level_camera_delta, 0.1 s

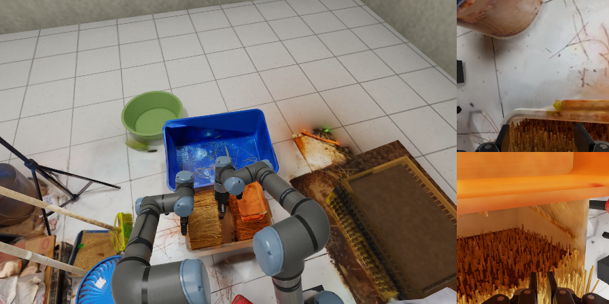R -36 1200 431, -5 87 -48, 11 -47 -87, 13. L -213 1198 370, -10 91 -41, -11 40 91, 68. Camera 1509, 0 83 56, 100 0 0

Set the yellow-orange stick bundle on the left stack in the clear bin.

R508448502500500500541 L482448498500500500520
